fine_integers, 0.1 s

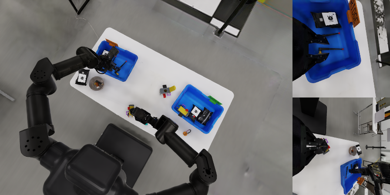R 314 54 120, -2 72 -70, 100 4 1, 0. L 544 341 57, 34 -6 -94, -17 -99 1, 37. Camera 292 -82 1152, 15 9 -98, 52 -85 0
31446,5369,11982,-17146,-17810,-7311,0,54362,34085,5721,30462,-2597,5460,3733

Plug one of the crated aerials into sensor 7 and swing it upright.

31445,5368,11980,-17149,-17814,-7297,0,54583,33921,5142,30450,-2612,5456,3630
